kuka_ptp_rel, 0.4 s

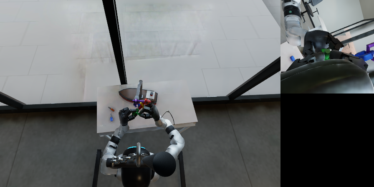R joints -42 -42 53 24 -2 -57 -46, 288 -21 238, -12 99 -2, 37 6 93, 10, tips -28 78 129, -22 88 127, -57 44 58. L joints -20 13 -23 12 37 -28 58, 303 4 226, 36 -92 16, 26 26 93, 24, tips 23 62 121, 23 90 125, 50 34 46. Camera 26 -8 1100, 42 -2 -91, -2 -100 1

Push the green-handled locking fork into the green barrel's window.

R: PTP_REL {A1 0.00, A2 -0.52, A3 0.00, A4 -0.78, A5 0.00, A6 0.67, A7 -0.23}
R: GRIP(27.8)
R: SET_thumb({thumb_x -0.6, thumb_y -5.1, thumb_z 1.5})
R: SET_index({index_x -1.6, index_y 4.6, index_z 1.8})
L: PTP_REL {A1 -0.23, A2 0.30, A3 -0.03, A4 0.17, A5 -0.25, A6 -0.75, A7 -0.28}
L: GRIP(0.0)
